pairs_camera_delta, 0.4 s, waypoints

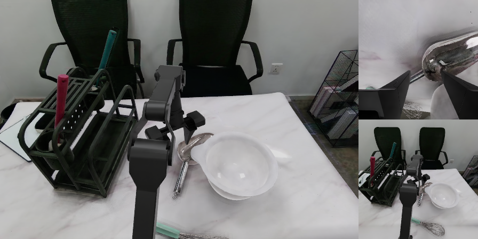R -2 83 713, 13 83 54, 90 -33 29, 52. Camera 642, 1 -71 -70

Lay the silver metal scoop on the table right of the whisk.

position x=+3 y=+14 z=+9 rotation rx=-2.0 ry=-0.3 rz=+0.4 grip=-9
